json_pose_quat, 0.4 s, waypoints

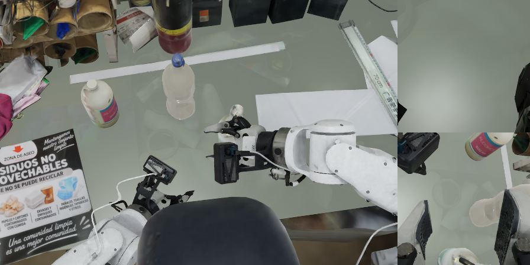R 412 -63 324, 37 80 -47, 85 -9 51, 50. L 419 21 72, 64 -54 -55, -64 -77 0, 88. Camera 60 10 1230, 38 -6 -92, -14 -99 0
{"right": {"position": [0.412, -0.063, 0.324], "rotation": [0.133, -0.545, -0.662, -0.497], "gripper": 0.050}, "left": {"position": [0.419, 0.021, 0.072], "rotation": [0.162, 0.828, -0.302, 0.444], "gripper": 0.088}}

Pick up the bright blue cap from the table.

{"left": {"position": [0.389, 0.084, 0.081], "rotation": [0.121, 0.876, -0.320, 0.340], "gripper": 0.070}}
